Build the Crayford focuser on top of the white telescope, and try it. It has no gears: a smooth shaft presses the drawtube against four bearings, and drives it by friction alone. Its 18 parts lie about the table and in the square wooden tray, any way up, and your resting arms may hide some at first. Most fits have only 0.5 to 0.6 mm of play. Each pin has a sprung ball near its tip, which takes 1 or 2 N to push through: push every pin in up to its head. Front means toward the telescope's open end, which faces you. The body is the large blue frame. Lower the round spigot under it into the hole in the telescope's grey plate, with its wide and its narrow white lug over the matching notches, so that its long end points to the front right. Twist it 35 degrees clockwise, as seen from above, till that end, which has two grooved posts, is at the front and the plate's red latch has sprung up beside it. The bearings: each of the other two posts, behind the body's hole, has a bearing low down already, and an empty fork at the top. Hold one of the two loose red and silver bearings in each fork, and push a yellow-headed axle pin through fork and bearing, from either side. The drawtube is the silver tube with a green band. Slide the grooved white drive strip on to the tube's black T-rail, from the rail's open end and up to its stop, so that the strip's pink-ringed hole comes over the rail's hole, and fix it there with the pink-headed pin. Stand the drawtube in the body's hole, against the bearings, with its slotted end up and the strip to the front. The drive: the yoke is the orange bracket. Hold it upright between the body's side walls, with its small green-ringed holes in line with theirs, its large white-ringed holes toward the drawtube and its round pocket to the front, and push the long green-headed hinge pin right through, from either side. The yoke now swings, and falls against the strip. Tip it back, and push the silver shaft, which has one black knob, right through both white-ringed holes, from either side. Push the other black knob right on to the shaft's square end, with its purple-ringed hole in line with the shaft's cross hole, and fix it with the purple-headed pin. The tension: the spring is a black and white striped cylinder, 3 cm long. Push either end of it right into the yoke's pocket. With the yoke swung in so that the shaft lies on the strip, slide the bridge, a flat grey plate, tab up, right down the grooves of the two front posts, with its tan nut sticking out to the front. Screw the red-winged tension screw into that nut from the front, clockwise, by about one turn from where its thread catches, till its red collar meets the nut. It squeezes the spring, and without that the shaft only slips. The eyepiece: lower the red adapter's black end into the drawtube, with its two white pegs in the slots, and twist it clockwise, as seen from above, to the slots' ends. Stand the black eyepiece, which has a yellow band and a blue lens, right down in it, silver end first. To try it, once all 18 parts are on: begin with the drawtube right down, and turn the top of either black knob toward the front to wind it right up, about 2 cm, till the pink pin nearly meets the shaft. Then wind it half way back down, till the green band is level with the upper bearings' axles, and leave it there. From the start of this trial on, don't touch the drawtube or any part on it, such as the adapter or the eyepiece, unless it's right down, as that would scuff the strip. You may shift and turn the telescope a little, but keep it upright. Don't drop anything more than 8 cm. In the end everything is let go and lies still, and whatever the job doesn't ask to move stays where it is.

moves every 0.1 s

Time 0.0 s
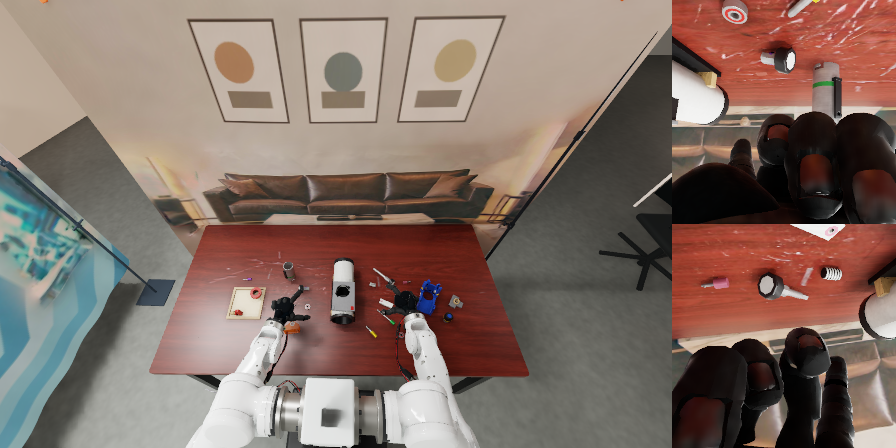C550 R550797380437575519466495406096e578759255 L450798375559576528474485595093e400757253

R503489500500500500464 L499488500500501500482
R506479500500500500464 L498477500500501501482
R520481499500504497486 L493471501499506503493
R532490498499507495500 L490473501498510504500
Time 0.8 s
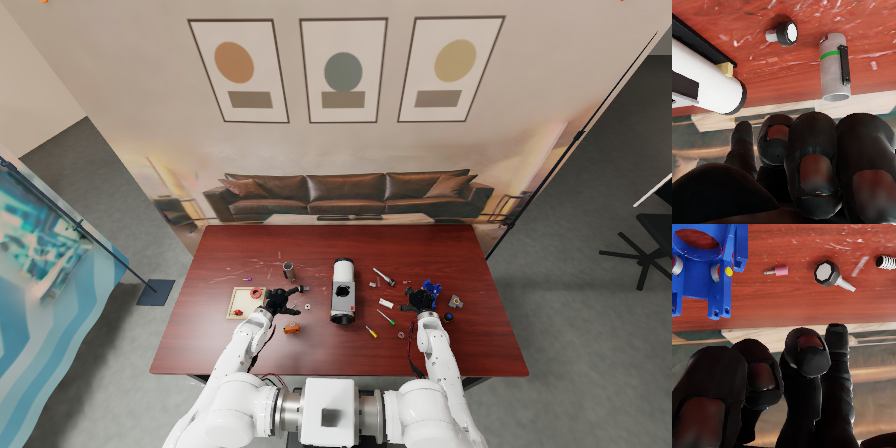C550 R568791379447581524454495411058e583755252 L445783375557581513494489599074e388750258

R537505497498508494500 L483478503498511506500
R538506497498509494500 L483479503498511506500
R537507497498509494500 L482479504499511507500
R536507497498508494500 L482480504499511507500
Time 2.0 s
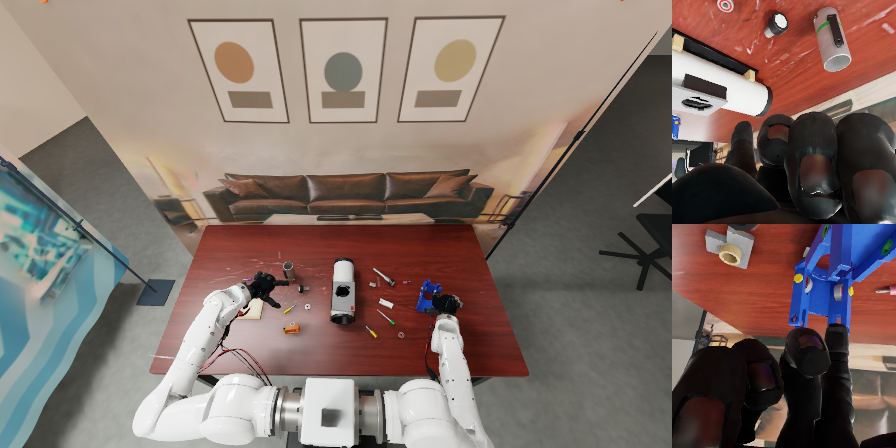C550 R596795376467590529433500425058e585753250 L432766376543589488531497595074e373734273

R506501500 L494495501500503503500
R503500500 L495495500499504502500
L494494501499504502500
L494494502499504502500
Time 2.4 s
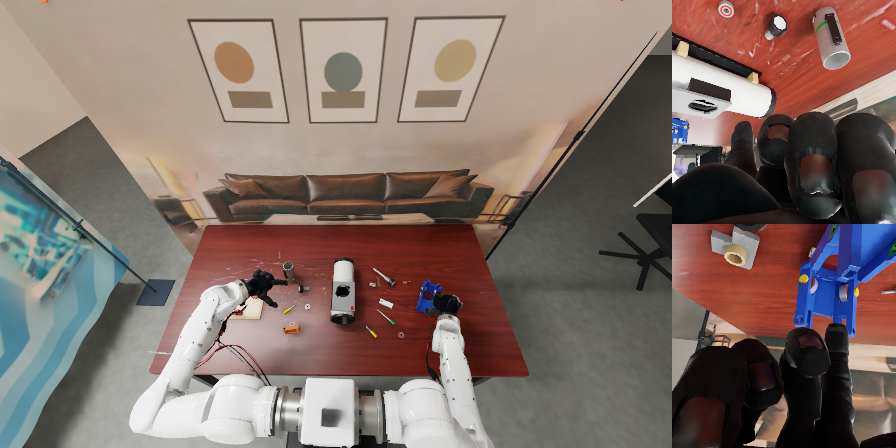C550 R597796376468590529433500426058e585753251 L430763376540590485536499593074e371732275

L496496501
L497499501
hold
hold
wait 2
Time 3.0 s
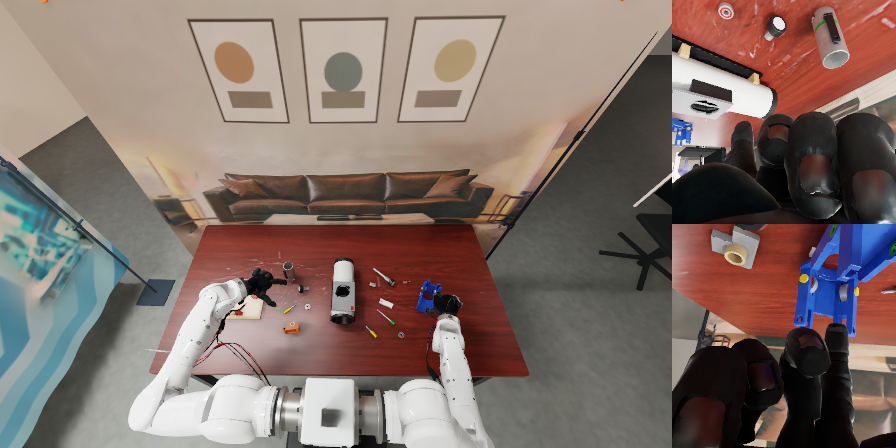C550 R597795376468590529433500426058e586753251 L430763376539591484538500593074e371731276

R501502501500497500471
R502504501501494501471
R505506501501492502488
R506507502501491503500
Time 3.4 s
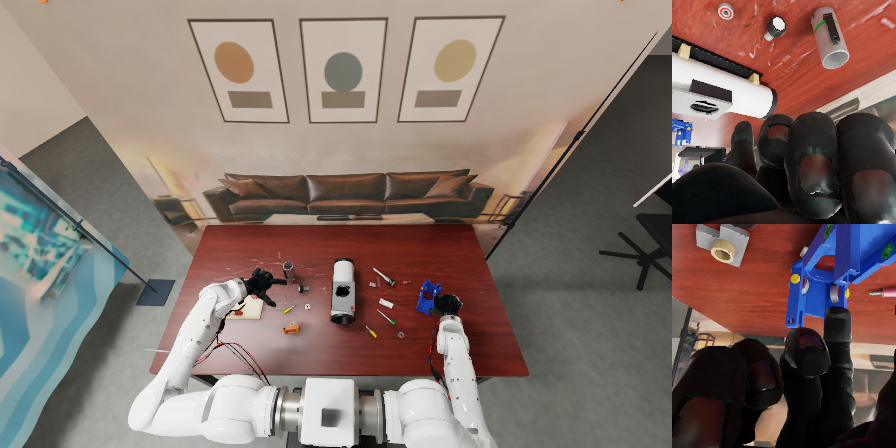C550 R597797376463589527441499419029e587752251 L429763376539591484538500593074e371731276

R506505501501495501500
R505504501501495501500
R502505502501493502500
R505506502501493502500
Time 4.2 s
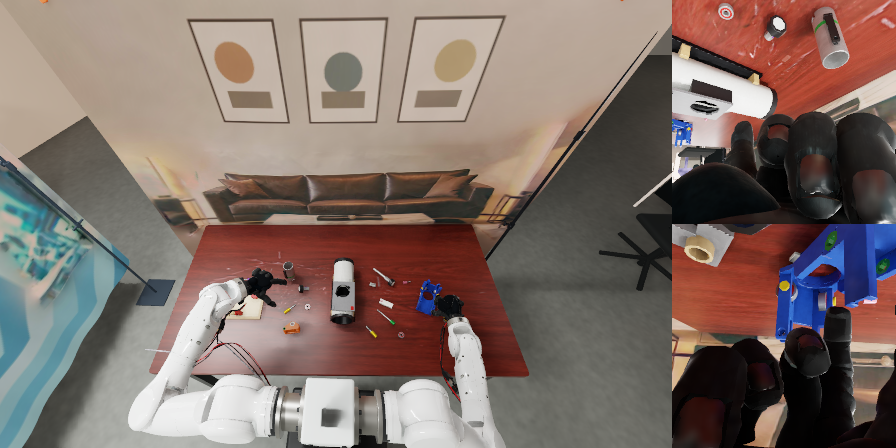C550 R599801377455586522455500411029e591750255 L429763376539591484538500593074e371731276

hold
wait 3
R500508500
R500514500
R499516500
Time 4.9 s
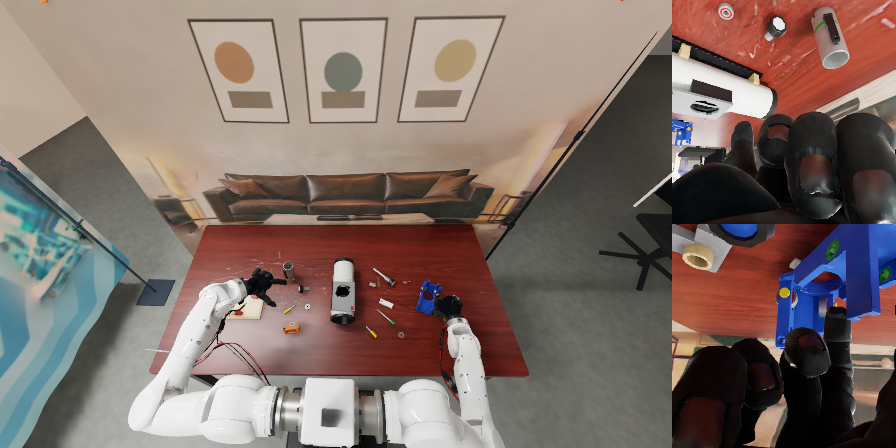C550 R599804377455586522455500410029e590751256 L429763376539591484538500593074e371731276

R499510501
R499508501
R499508500
R499508500
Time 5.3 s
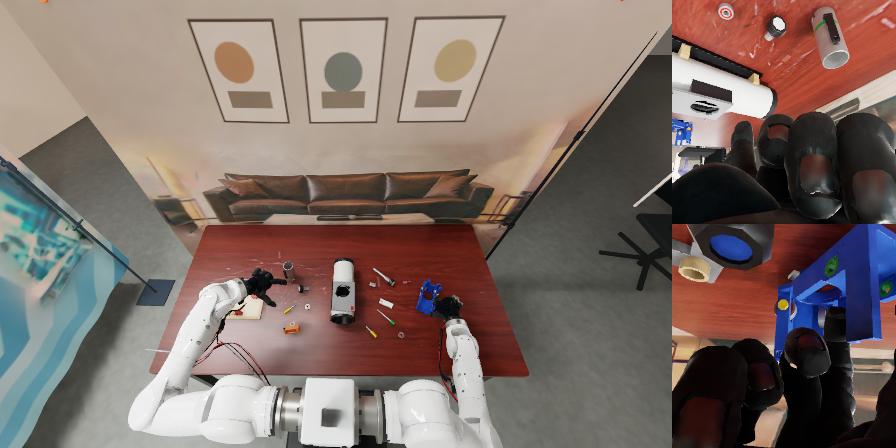C550 R599808377455586522455500410029e589752257 L429763376539591484538500593074e371731276

R499505500
R499505500
R499506500
R499508500
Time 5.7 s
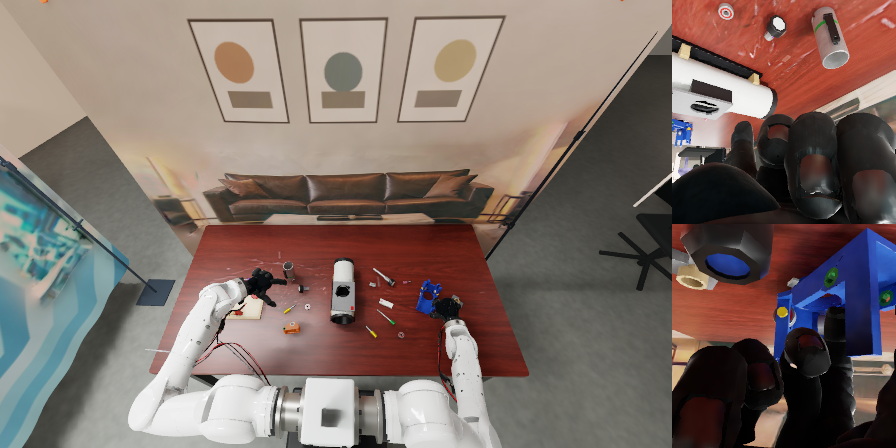C550 R599810377455586522455500411029e589752258 L429763376539591484538500593074e371731276

R499505500
R499503500
hold
hold
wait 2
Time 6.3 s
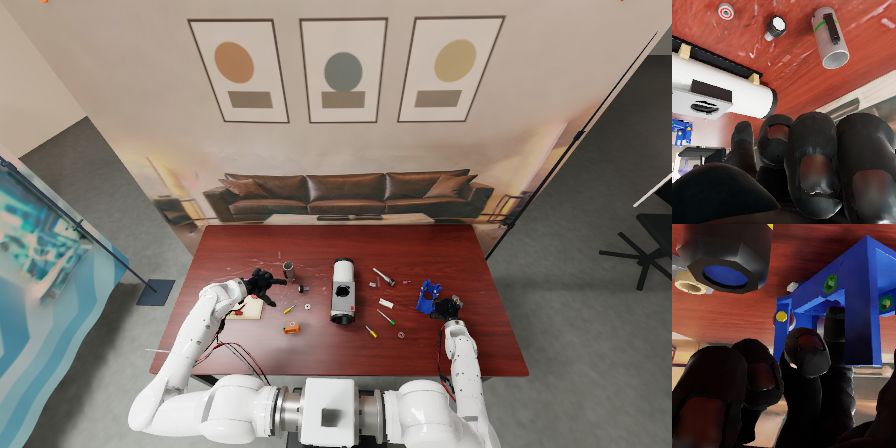C550 R599811377455586522455500410029e589752258 L429763376539591484538500593074e371731276

R499500500500499500479
R499500500500499500479
R500500500500500500492
hold
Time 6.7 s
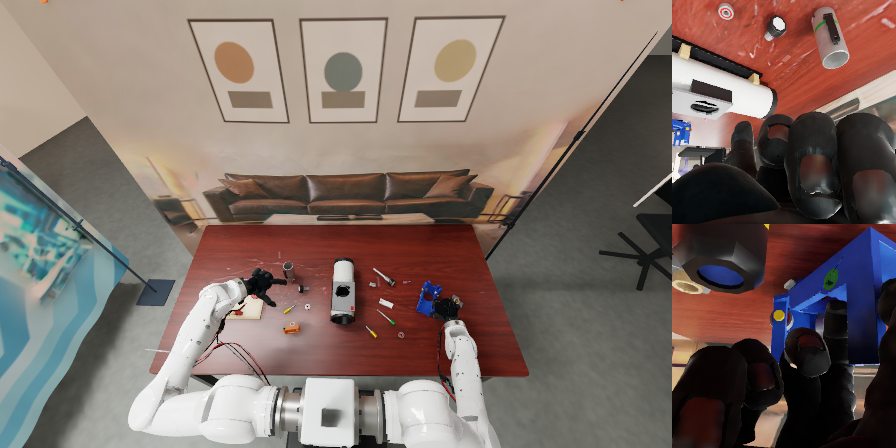C550 R599811377454586522456500410016e589752258 L429763376539591484538500593074e371731276

hold
hold
R500500500500500500505
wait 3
R500490500
R500480500
R495467501501497500500
R491460501501494500500
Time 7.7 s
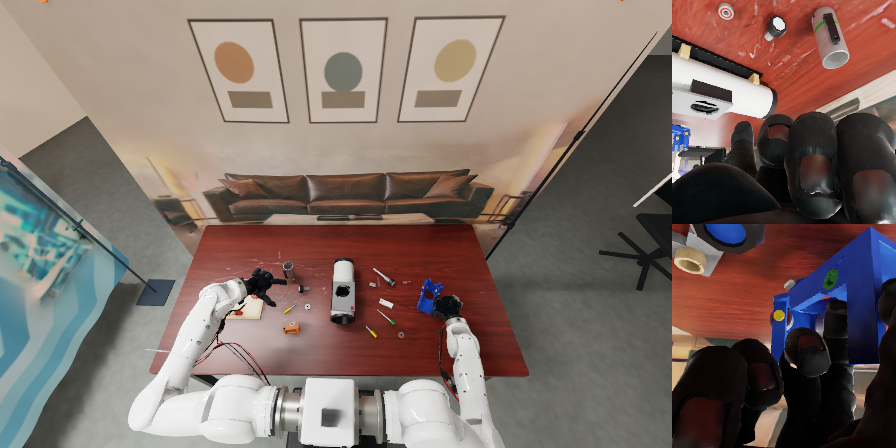C550 R597803377454586520458499409016e591750256 L429763376539591484538500593074e371731276

R482453501501488500500
R476450501501485500500
R469450501501483500500
R464454501501483500500
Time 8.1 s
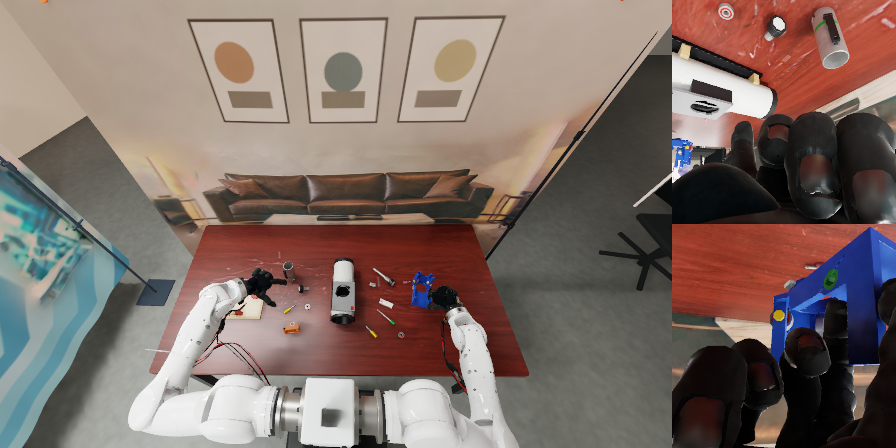C550 R587785377450586510477498403016e597744256 L429763376539591484538500593074e371731276

R464465501501485500500
R466473501502487500500
R466478501501488500500
R478486501501493500500
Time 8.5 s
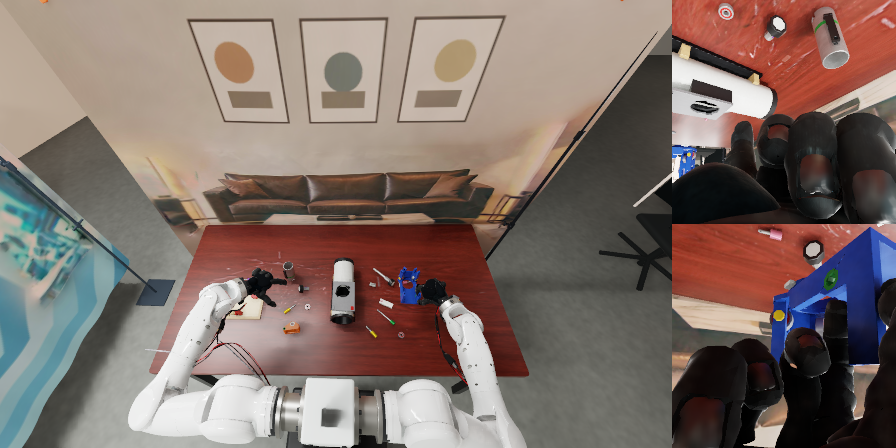C550 R575775377449586502494499400016e600742258 L429763376539591484538500593074e371731276

R477488501501492500500
R470490500500490501500
R461486501501488501500
R475490502501493500500
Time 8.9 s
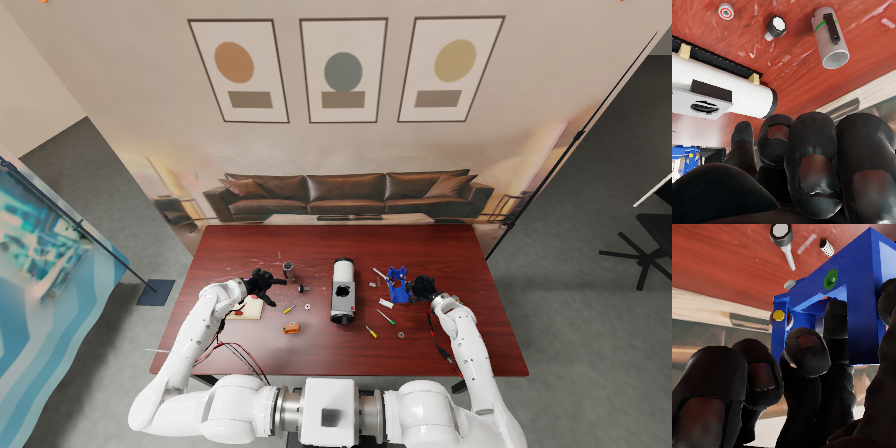C550 R564772378450586496506499400016e600742262 L429763376539591484538500593074e371731276

R475493501501492501500
R469494501501490501500
R462493500501488501500
R475494501501493500500
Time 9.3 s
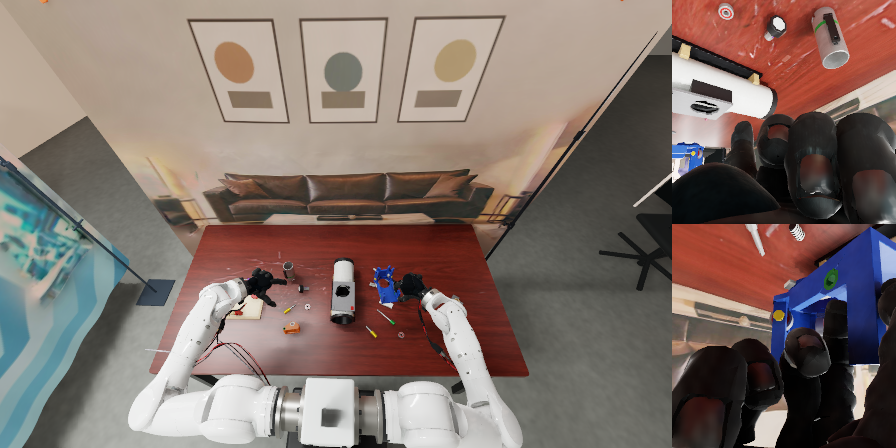C550 R553771378450586490519499402016e600743268 L429763376539591484538500593074e371731276

R474495501501492500500
R468497501500490501500
R461496501500488501500
R476496501500493501500
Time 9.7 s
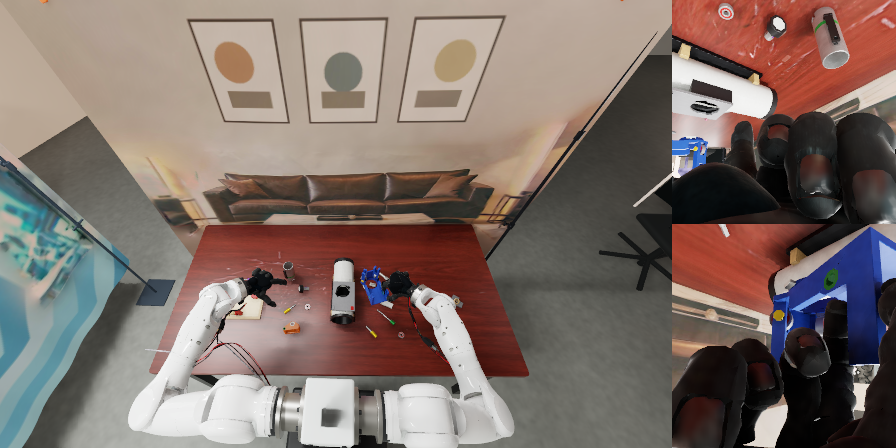C550 R541770378452586483531498405016e598745274 L429763376539591484538500593074e371731276

R475496501501493501500
R468498501501490501500
R460498500501488501500
R475498501500493500500
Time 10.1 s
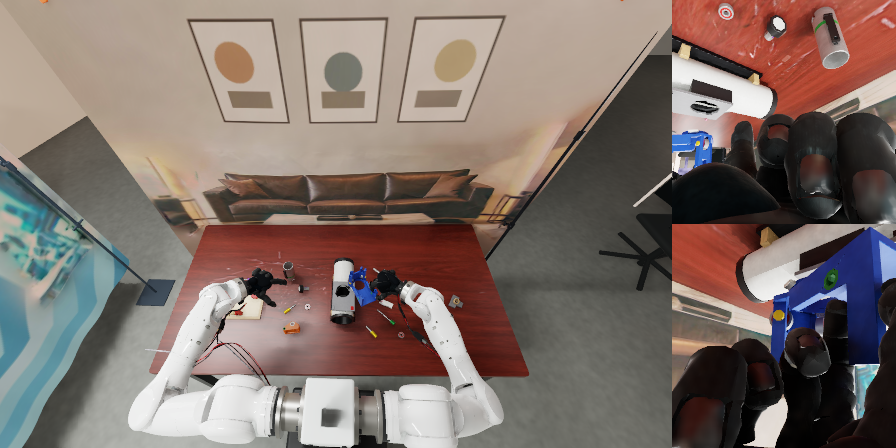C550 R529770378454586478542499409016e594748280 L429763376539591484538500593074e371731276

R478500501500493500500
R477503501500492501500
R475503501500492501500
R480502501501494501500
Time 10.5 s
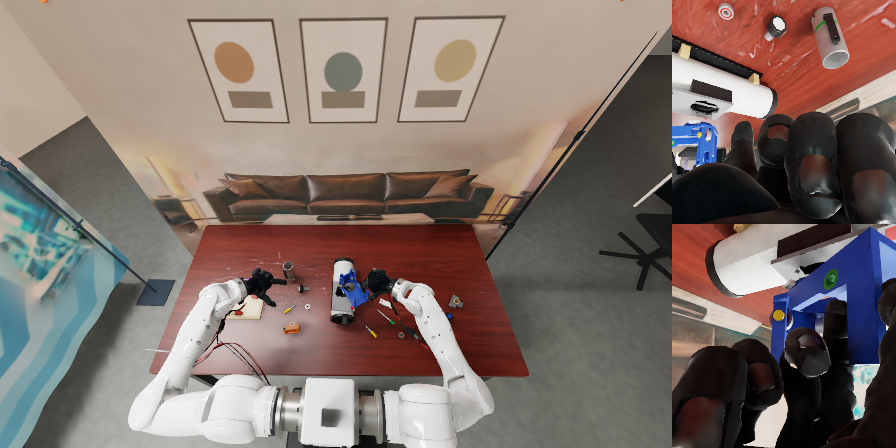C550 R521772379457586473551499414016e591749286 L429763376539591484538500593074e371731276

R486500501501496501500
R491503500
R495506501500498500500
R495507500
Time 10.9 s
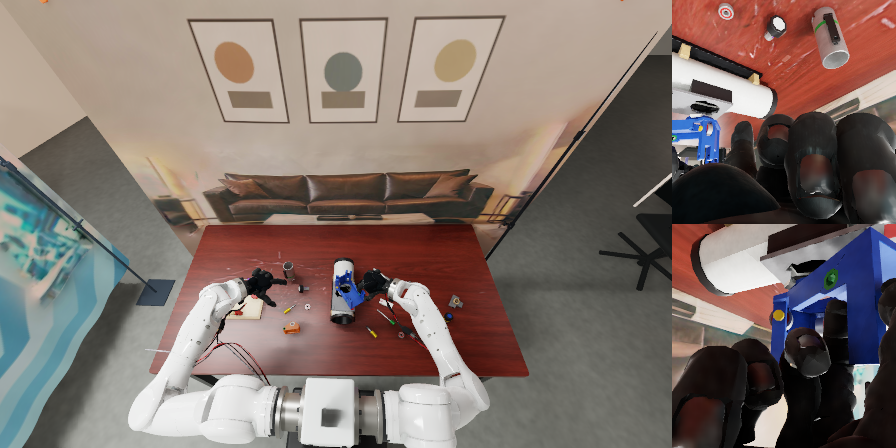C550 R518774379458586472554499416016e589751288 L429763376539591484538500593074e371731276

R496505501
R496504500500498501500
R496505500
R495505500
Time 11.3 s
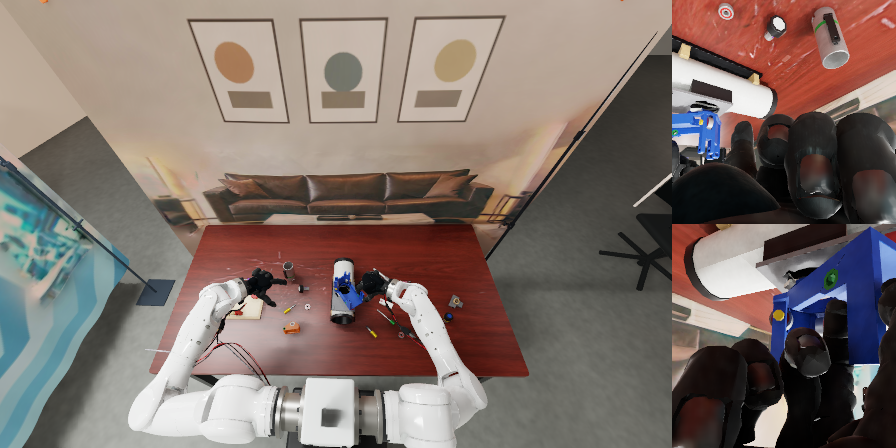C550 R517777379458586471555498416016e588751288 L429763376539591484538500593074e371731276

R496502500
R498500500
hold
hold
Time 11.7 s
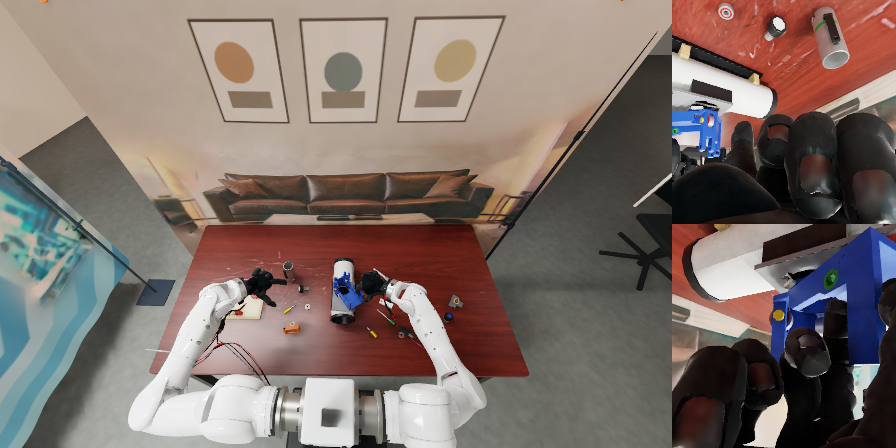C550 R517777379458586471555499416016e587751288 L429763376539591484538500593074e371731276

R498499500
R498499500
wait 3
R499501502501499501500
R498503504
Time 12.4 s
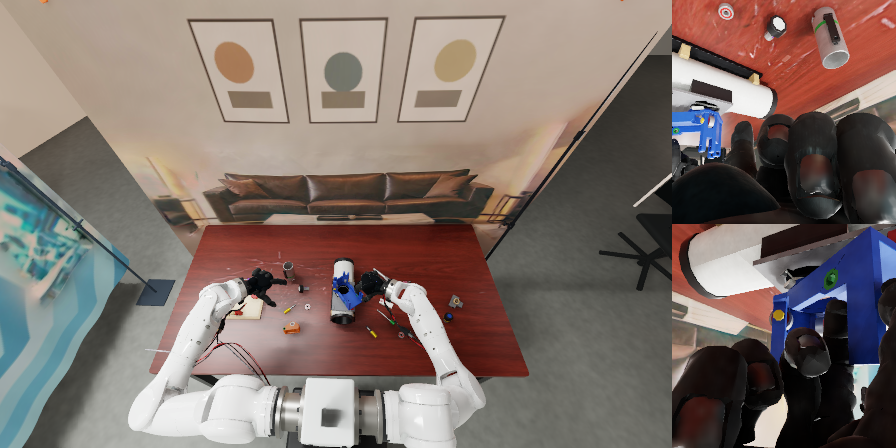C550 R516778380457586471556500417016e587752289 L429763376539591484538500593074e371731276

R498503504
R499501502
hold
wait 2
R500502500
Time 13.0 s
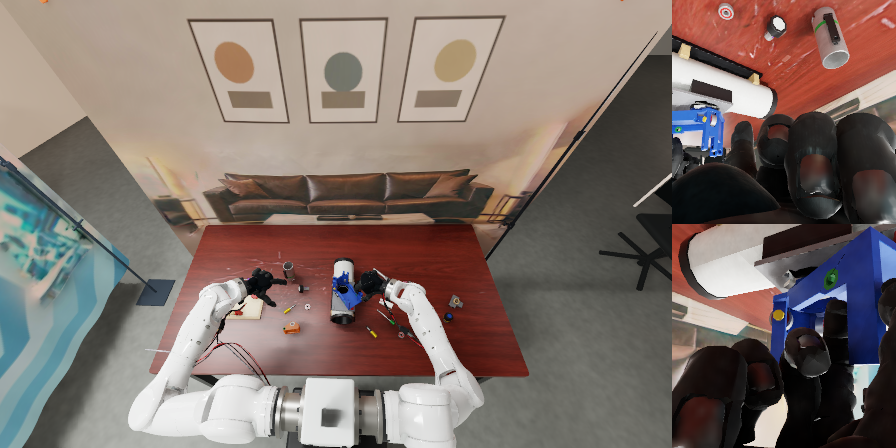C550 R516778380457586471556500417016e586752289 L429763376539591484538500593074e371731276

R500504501
R499505500
R499505500
R500504500
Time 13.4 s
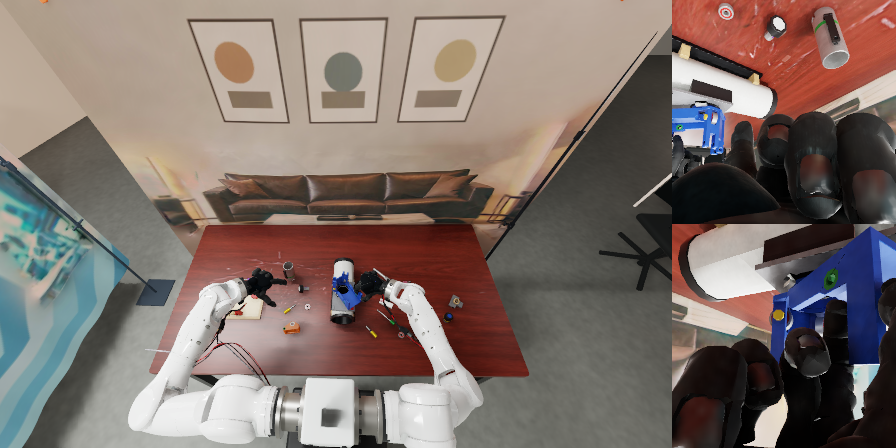C550 R516780381457586472556500417016e586752290 L429763376539591484538500593074e371731276

R500505499
R500505499
R500506499e504497501
R500504499e504496501
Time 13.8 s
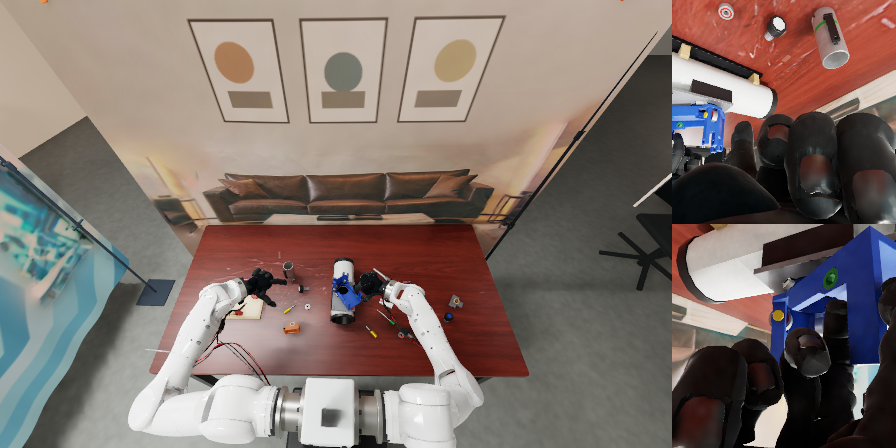C550 R515781381457586472556501417016e586752290 L429763376539591484538500593074e371731276

R501503499
R501502500
R501502500
R501502500
R501502499
R500502499
hold
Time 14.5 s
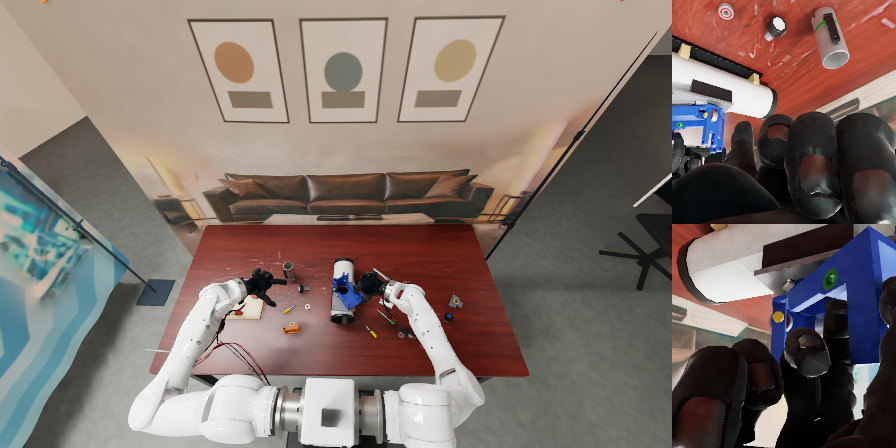C550 R515781381457586471556500417016e586751290 L429763376539591484538500593074e371731276

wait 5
R500497500
R500494500
R500494501
R499494502
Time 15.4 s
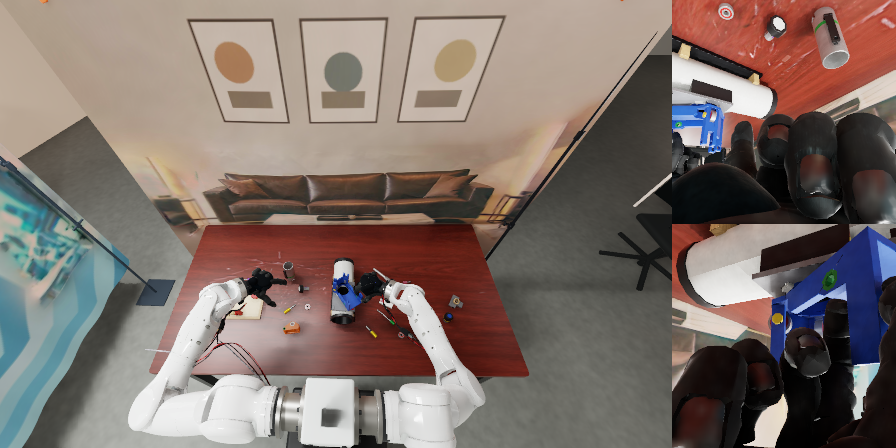C550 R516781380458586471556499417015e587751290 L429763376539591484538500593074e371731276

R499495502
R499495502
R499495502
R499496502
R500497501
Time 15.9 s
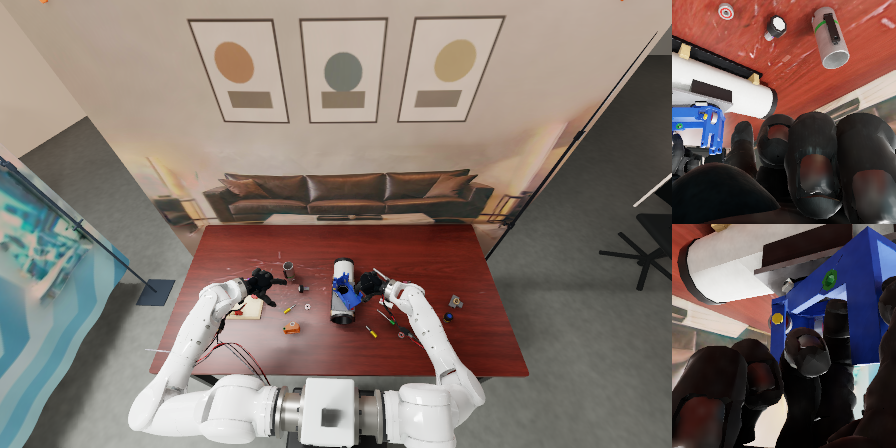C550 R516780381458586471556500417015e587751290 L429763376539591484538500593075e371731276

hold
hold
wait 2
R499499500497500499500
R499498500495500498500
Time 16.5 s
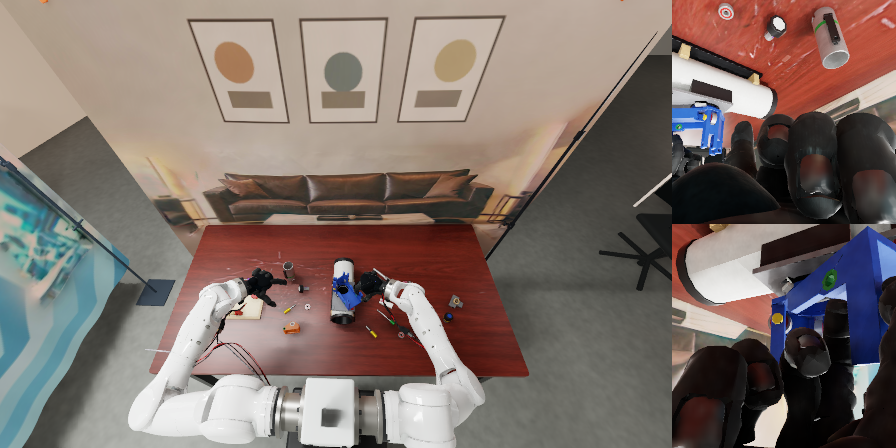C550 R516779380458585469556497417015e587751290 L429763376539591484538500593075e371731276

R499499501497500499500
hold
hold
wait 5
R501502499
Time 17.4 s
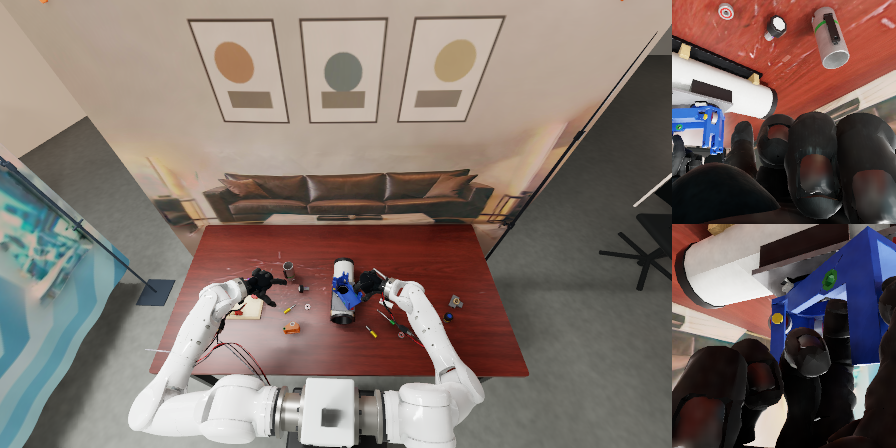C550 R515779381458585468556496417015e586751291 L429763376539591484538500593075e371731276

R501503499499500499500
R501505499
R500505500
R500504500
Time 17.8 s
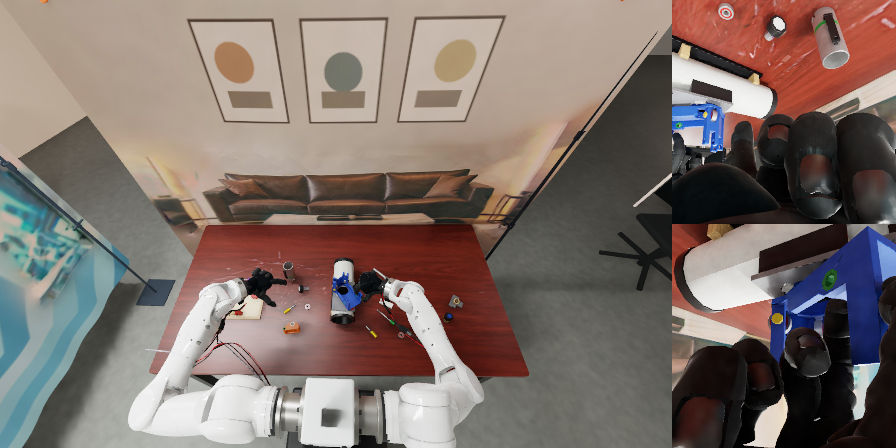C550 R515781380459585467556495417015e586751291 L429763376539591484538500593075e371731276

R500504500
R500503500
R500502500
hold
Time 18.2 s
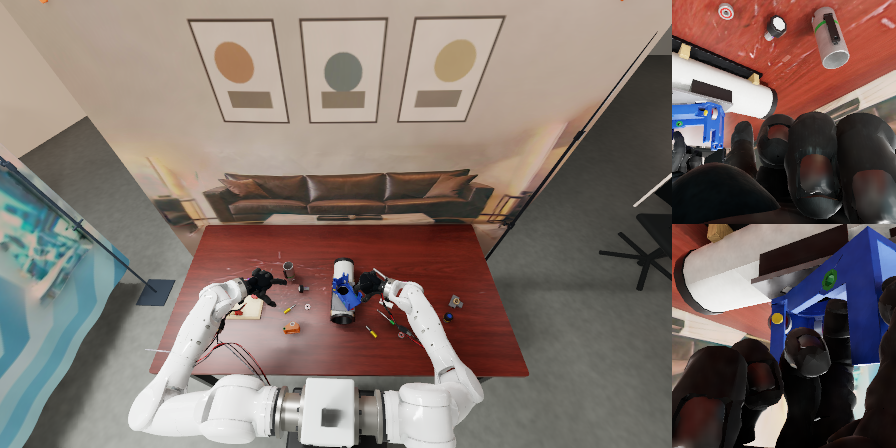C550 R515781381459585467556495417015e586751292 L429763376539591484538500593075e371731276

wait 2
R500502500
R500504500
R500505499
R500506499
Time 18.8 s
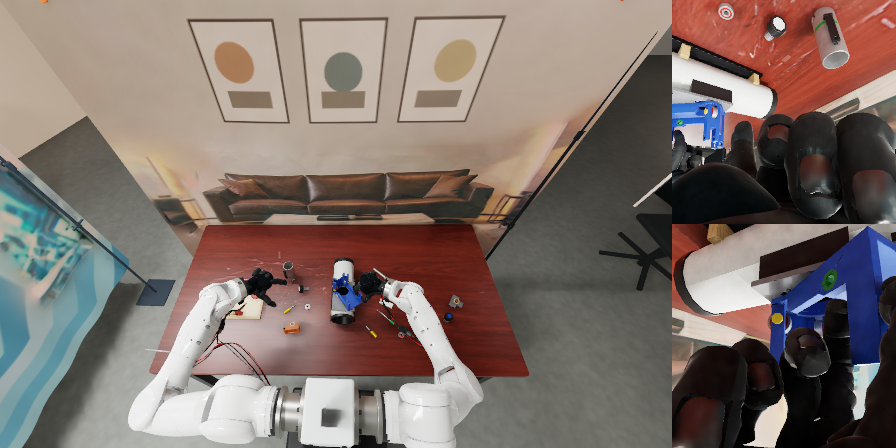C550 R515782381459585467556495417015e586751292 L429763376539591484538500593075e371731276

R500504500
R500503500
R500502499
R500502499
R500502500
R500502500
R500502499
R500502499
R500502500
hold
R500502499
R500502499
R500502500
R498502497500504500500
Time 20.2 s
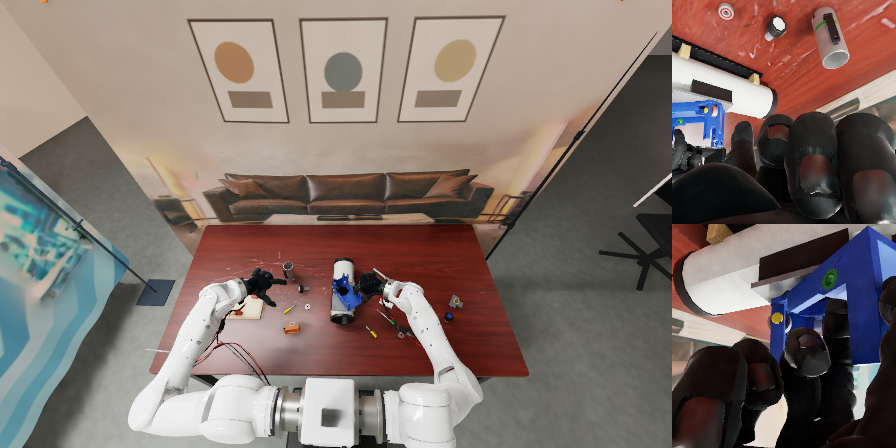C550 R515783381458585468555495417015e586752291 L429763376539591484538500593075e371731276

R496502494500508500500
R494502491500512500500
R493501489500514500500
R491501487499516500500
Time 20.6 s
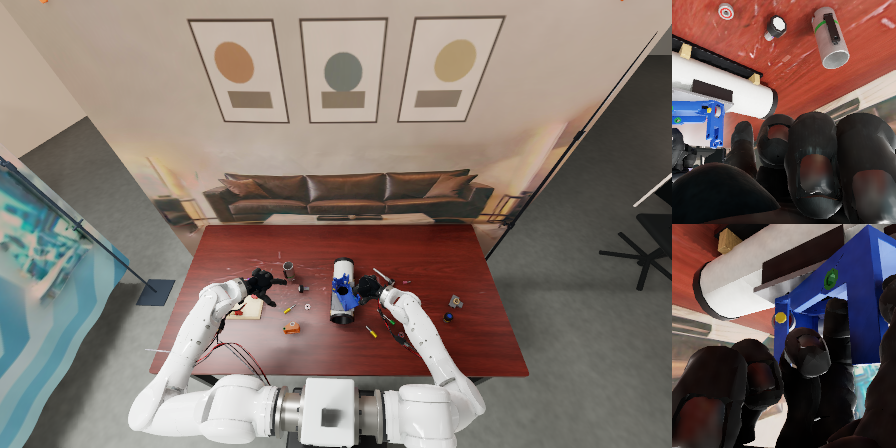C550 R513783379453585476539496408015e585754283 L429763376539591484538500593075e371731276

R490501487499517500500
R488501488499518500500
R488501489499517500500
R492501491500510500500
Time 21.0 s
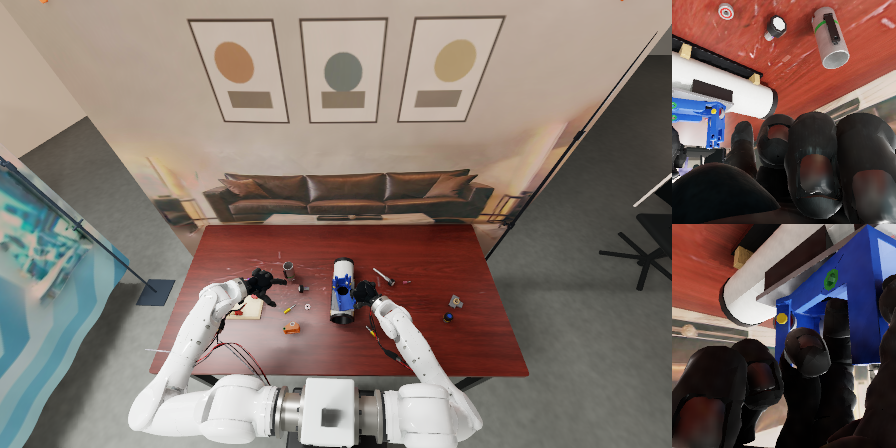C550 R509783376449585488515495401015e582758274 L429763376539591484538500593075e371731276

R493501493500508500500
R493501494499509500500
R493501494499507500500
R493501495499506500500
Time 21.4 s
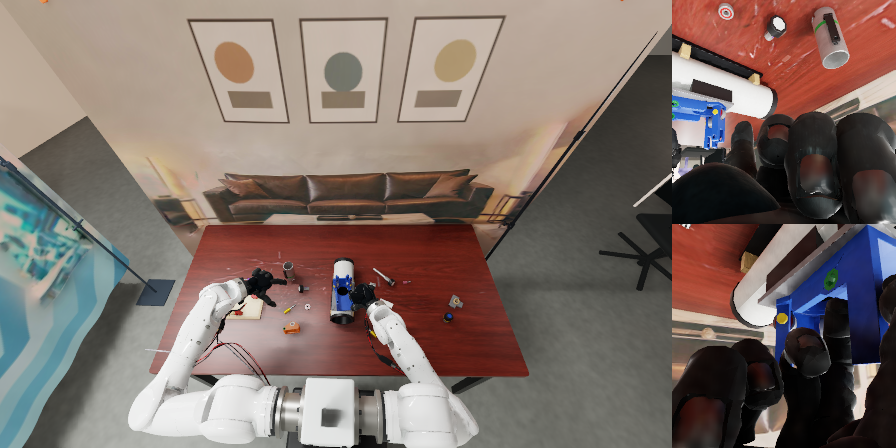C550 R507783374448585494504495400015e579760271 L429763376539591484538500593075e371731276

R493501495499508500500
R494501495500505500500
R494501495500505501500
R494501496499507500500
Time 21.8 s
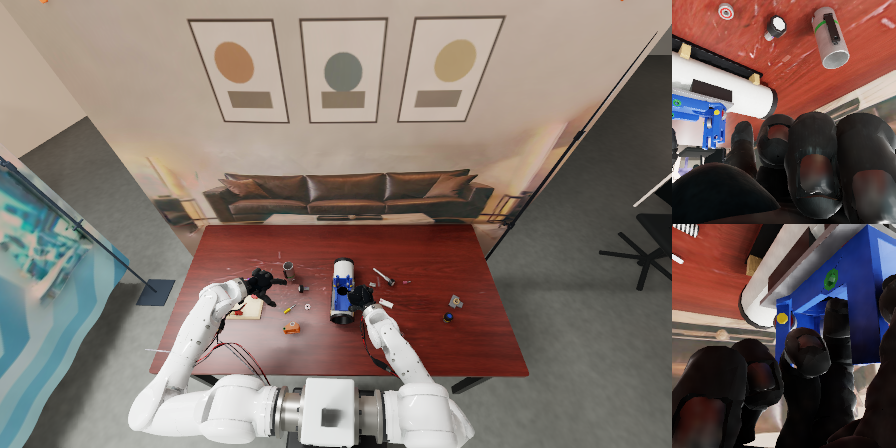C550 R505783374447585499494496400015e576762269 L429763376539591484538500593075e371731276

R495501496499504500500
R497501497
R499501497
R499501497
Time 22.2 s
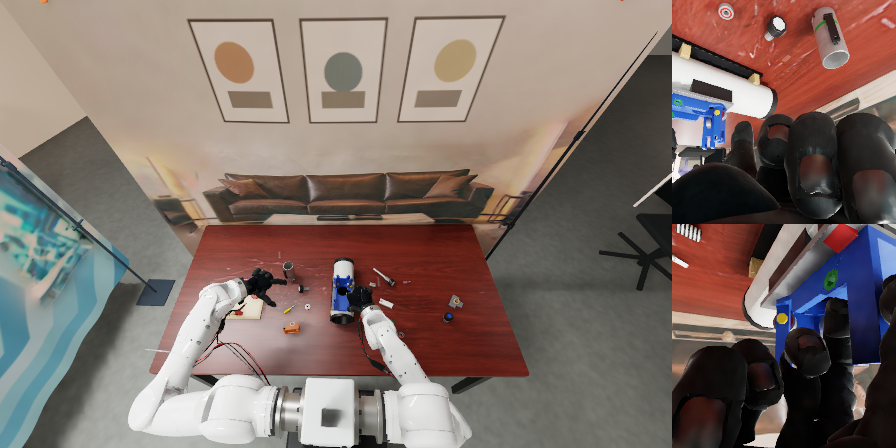C550 R504783373447585500492495400015e574762268 L429763376539591484538500593075e371731276

R499501498
R499501498
R499501498
R499501498
R499501498
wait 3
R499500500500500500521
R499500500500500500521
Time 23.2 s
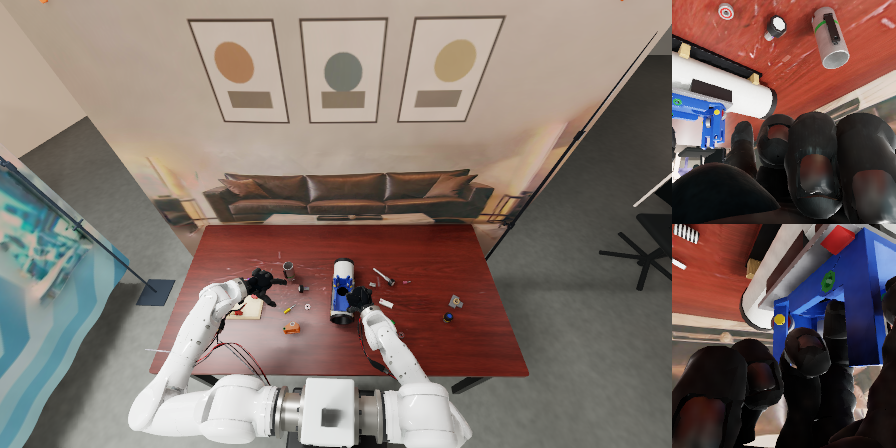C550 R503783372447585499492495400023e574762268 L429763376539591484538500593075e371731276

R500500500500500500511
R503498503
R502498503
R501499502
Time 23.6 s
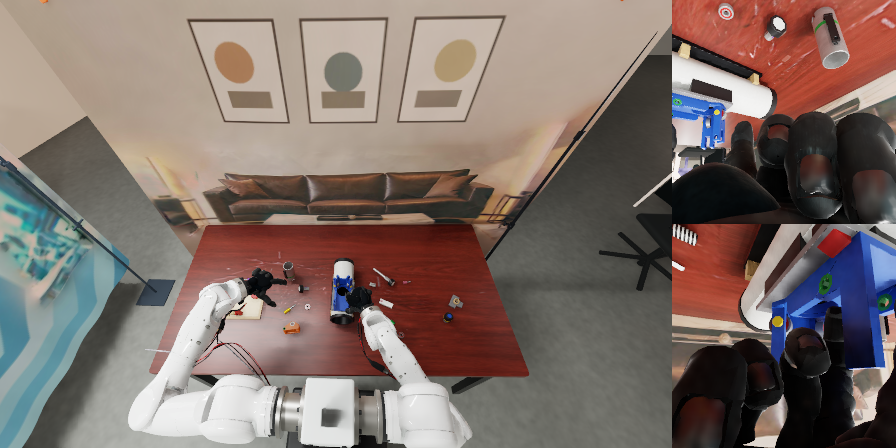C550 R503783372447585499492494400028e574762268 L429763376539591484538500593075e371731276

R501499502
R501499502
hold
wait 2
R502493501500500500508
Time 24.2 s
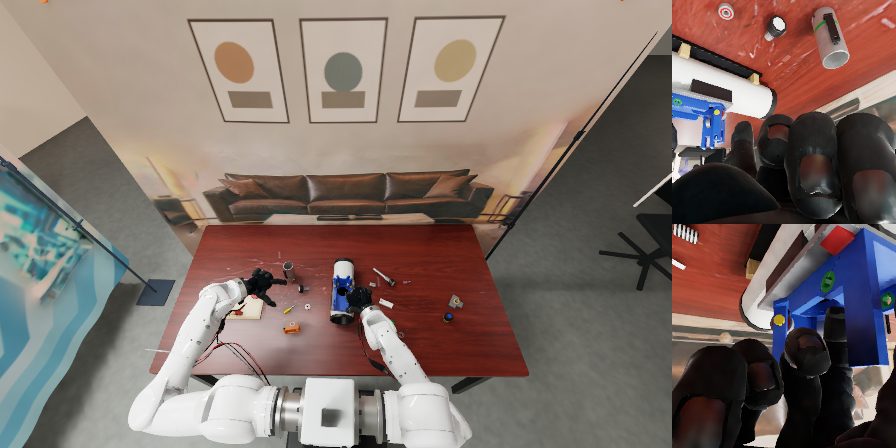C550 R504783373447585499492494400030e575762268 L429763376539591484538500593075e371731276

R503487501500500500508
R506479500501500500505
R508476500
R520488496501501499500
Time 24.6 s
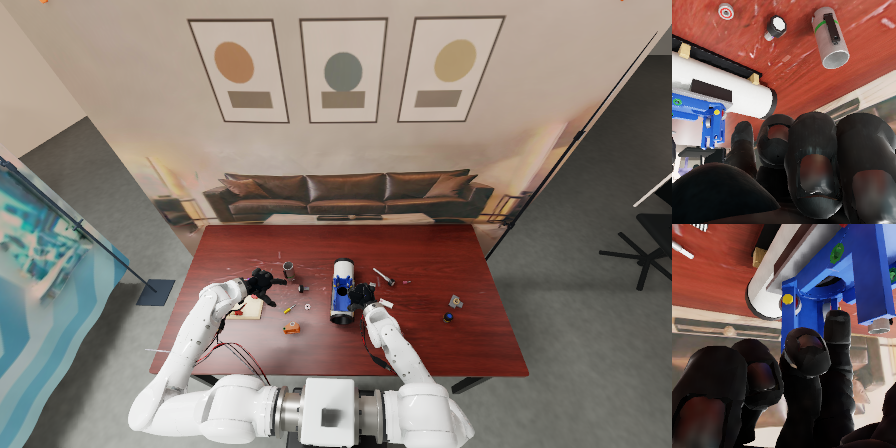C550 R507776373447585500492495400035e577761268 L429763376539591484538500593075e371731276

R530503493501502498500
R530512490499502498500
R528514490499502498500
R530516490500503497500
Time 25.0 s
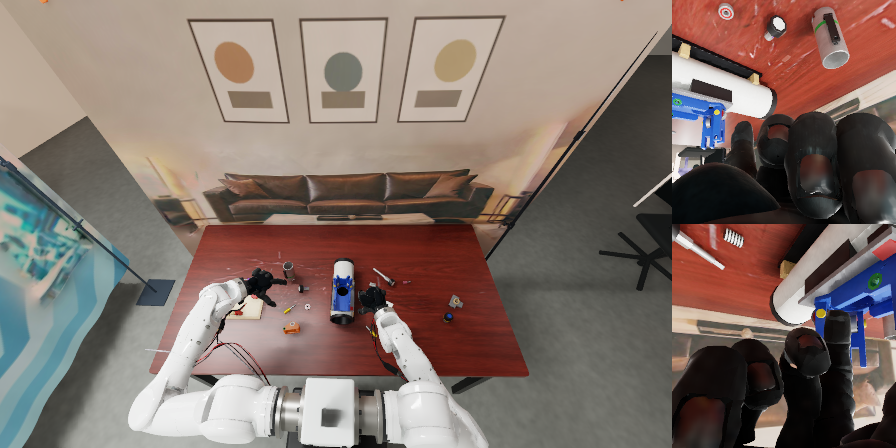C550 R519779370450586503488497401035e583757261 L429763376539591484538500593075e371731276

R532519488499503496500
R520513491499502498500
R520513492499502498500
R525517490500502498500
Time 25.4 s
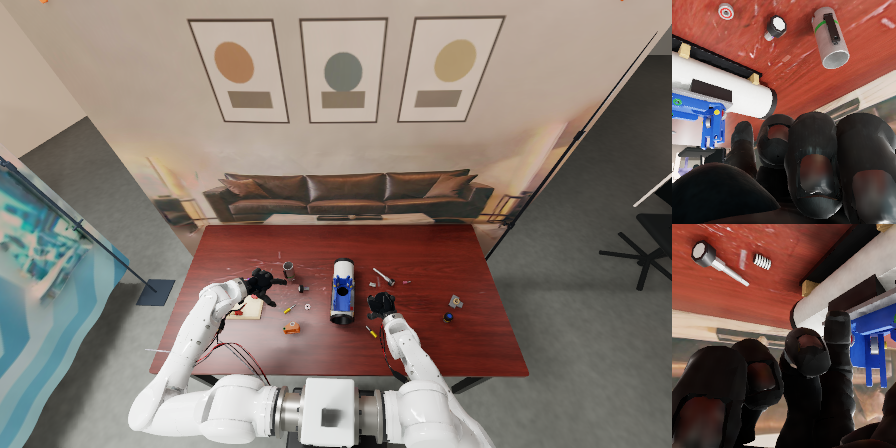C550 R528784367453588505484497401035e586754255 L429763376539591484538500593075e371731276

R532522488499503496500
R521516491498502497500
R521515492499502498500
R525517491500502498500
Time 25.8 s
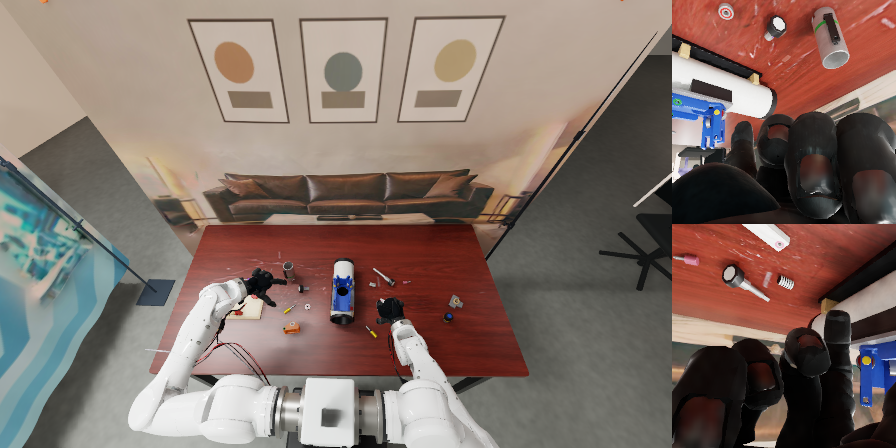C550 R538790364456590507481498402035e589750249 L429763376539591484538500593075e371731276

R532524488499503496500
R520516491499502498500
R520516492499502498500
R524519491500503497500
